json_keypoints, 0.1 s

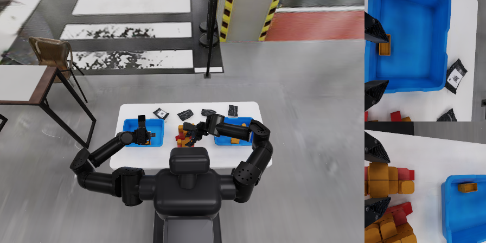R 420 -5 146, 2 50 -86, 100 -4 0, 57. L 449 261 190, 48 -1 -88, 4 -100 3, 61. Camera -197 2 1437, 52 2 -86, 0 -100 -2
{"right": {"points": [417.4, -65.5, 249.8, 382.1, -3.6, 146.0, 458.7, -6.8, 146.2]}, "left": {"points": [390.5, 262.3, 295.0, 450.2, 221.1, 191.2, 446.9, 301.9, 188.7]}}

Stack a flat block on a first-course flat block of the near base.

{"right": {"points": [417.4, -65.5, 249.8, 402.4, -4.5, 146.0, 438.3, -6.0, 146.2]}, "left": {"points": [388.2, 266.8, 291.2, 448.0, 225.6, 187.7, 446.2, 305.2, 185.7]}}
